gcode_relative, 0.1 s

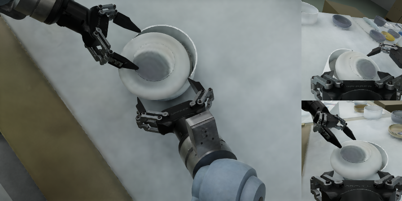R 412 16 93, 24 78 -58, 95 -30 0, 104. L 423 99 114, 49 -71 -51, -60 -70 39, 104. Camera 197 -210 958, 20 24 -95, 77 -63 0

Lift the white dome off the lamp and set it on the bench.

T1 G91 G1 X0.1 Y1.1 Z-0.1
T2 G91 G1 X-3.3 Y-7.0 Z0.1
